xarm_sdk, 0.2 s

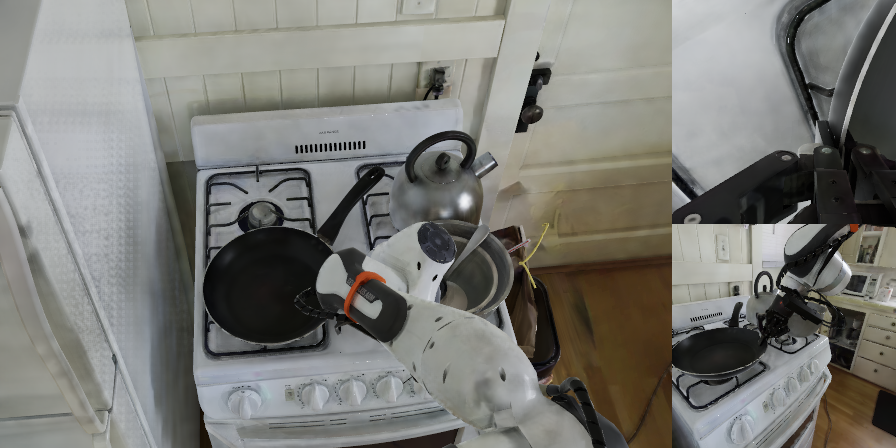R 636 -45 62, 40 30 -86, 57 65 50, 5. Camera -37 252 1220, 57 -25 -78, -41 -91 0
arm.set_servo_cartesian([636.1, -45.5, 62.1, 150.2, 5.2, 135.7])
arm.set_gripper_position(46)

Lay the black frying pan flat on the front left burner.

arm.set_servo_cartesian([637.0, -30.6, 59.6, 147.9, 4.0, 137.4])
arm.set_gripper_position(4)
